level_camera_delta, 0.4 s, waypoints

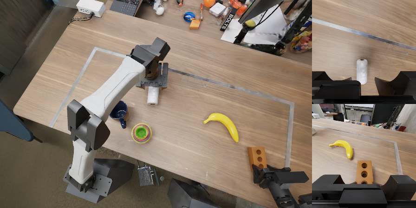R 427 746 -21, -1 51 86, 100 -3 3, 44. L -13 674 302, 9 96 26, 99 -7 -8, 74. Camera 770, 0 95 32, 100 0 0

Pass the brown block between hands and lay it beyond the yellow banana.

R500506495497501500530 L499518500497501503500
